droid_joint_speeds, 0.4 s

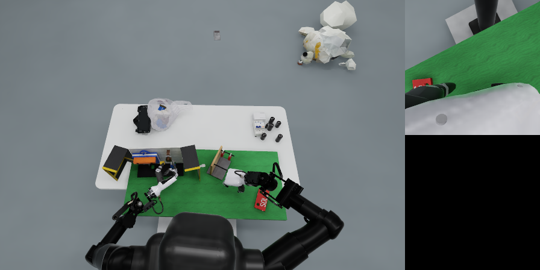R joints 83 -58 -6 104 -109 24 23, 321 -169 195, -40 6 -91, 42 90 -12, 49, tips -57 106 188, -62 177 204, -63 120 151, -83 124 141, -103 129 132. L joints -4 20 -58 -84 -92 15 26, 437 169 192, 99 13 -9, 11 -97 -21, 41, tips 35 109 188, 38 185 198, 43 126 147, 64 131 139, 85 135 132. Camera 34 -18 1286, 47 1 -88, 4 -100 1

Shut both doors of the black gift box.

[0.03, 0.44, 0.24, -0.52, 0.35, -0.06, -0.13, 0.30, 0.000, -0.005, 0.001, 0.002, 0.010, -0.001, 0.000, 0.000, 0.000, 0.000, 0.000, 0.000, 0.000, 0.000, 0.000, 0.08, 0.27, 0.04, -0.43, 0.48, -0.18, -0.18, 0.42, 0.000, -0.006, 0.000, 0.000, 0.004, 0.000, 0.000, 0.000, 0.000, 0.000, 0.000, 0.000, 0.000, 0.000, 0.000]
